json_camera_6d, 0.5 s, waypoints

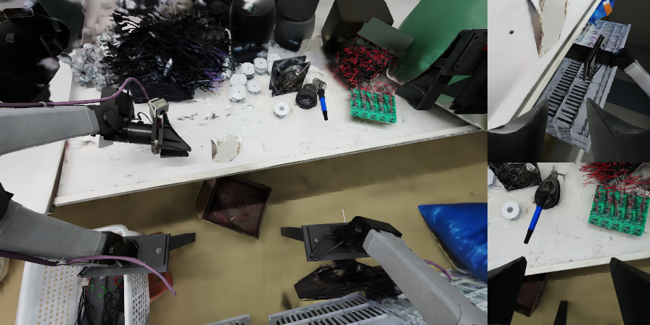R 334 -136 315, -5 -62 78, 100 -3 4, 87. L -172 -38 513, 90 6 43, 43 -33 -84, 39. Camera 551, 2 -33 -94
{"right": {"position": [0.334, -0.136, 0.315], "rotation": [0.004, -0.781, -0.625, 0.999, -0.025, 0.037], "gripper": 0.087}, "left": {"position": [-0.172, -0.038, 0.513], "rotation": [-0.093, -0.943, 0.320, 0.429, -0.328, -0.842], "gripper": 0.039}}

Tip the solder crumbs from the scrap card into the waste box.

{"right": {"position": [0.334, -0.136, 0.315], "rotation": [0.003, -0.780, -0.625, 0.999, -0.026, 0.037], "gripper": 0.087}, "left": {"position": [-0.169, -0.040, 0.505], "rotation": [-0.093, -0.943, 0.321, 0.383, -0.331, -0.862], "gripper": 0.039}}
